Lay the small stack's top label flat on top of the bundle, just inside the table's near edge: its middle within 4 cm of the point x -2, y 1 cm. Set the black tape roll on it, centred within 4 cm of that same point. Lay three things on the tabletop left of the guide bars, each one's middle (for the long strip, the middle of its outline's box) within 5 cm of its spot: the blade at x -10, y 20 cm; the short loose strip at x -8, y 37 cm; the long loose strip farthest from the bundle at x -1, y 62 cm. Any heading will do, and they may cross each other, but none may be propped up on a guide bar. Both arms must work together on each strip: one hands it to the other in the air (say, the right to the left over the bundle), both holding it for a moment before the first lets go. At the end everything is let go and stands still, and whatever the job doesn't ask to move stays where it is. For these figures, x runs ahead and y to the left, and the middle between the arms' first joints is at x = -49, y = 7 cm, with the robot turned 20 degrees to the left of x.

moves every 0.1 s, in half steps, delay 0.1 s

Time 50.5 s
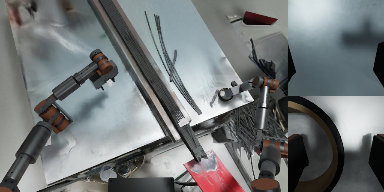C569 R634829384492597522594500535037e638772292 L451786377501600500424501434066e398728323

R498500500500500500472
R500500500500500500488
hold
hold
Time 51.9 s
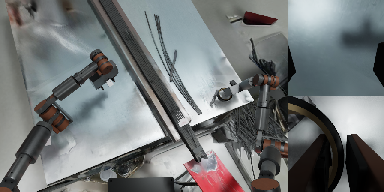C569 R625815379492597521593500537012e638772292 L451786377501600500424501434066e398728323

R431446464502494500500
R431446464500494500500
R429446466500494500500
R429444468502494500500
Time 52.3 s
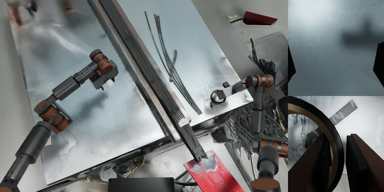C569 R610803370491598520591500541012e634773293 L451786377501600500424501434066e398728323

R429444466502492500500
R429444466502492500500
R430444468
R461468483
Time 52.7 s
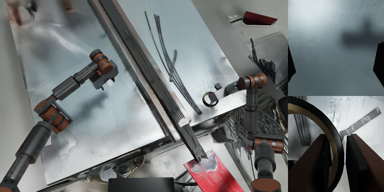C569 R597793363490597520589500545012e629773295 L451786377501600500424501434066e398728323

R488490497
hold
hold
R454520480498494498500e470514493
R354550429496486496500e408546474
